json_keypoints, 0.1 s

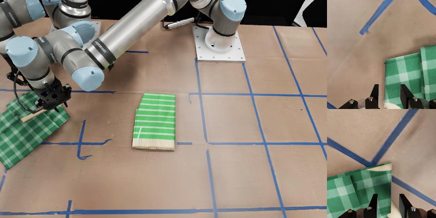R 321 -448 50, 25 17 -95, -56 83 0, 32. L 414 -337 43, 0 0 -100, 63 -78 0, 32. Camera 860 6 810, -50 7 -86, 3 100 7
{"right": {"points": [290.7, -469.3, 164.7, 335.6, -469.9, 50.5, 306.6, -427.1, 50.5]}, "left": {"points": [414.0, -336.6, 162.9, 429.9, -356.7, 42.8, 397.3, -316.4, 43.0]}}

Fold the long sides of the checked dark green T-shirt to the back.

{"right": {"points": [290.0, -469.4, 151.6, 335.5, -469.8, 37.6, 306.5, -427.2, 37.5]}, "left": {"points": [413.1, -336.8, 147.7, 428.9, -356.7, 27.6, 396.3, -316.3, 27.8]}}
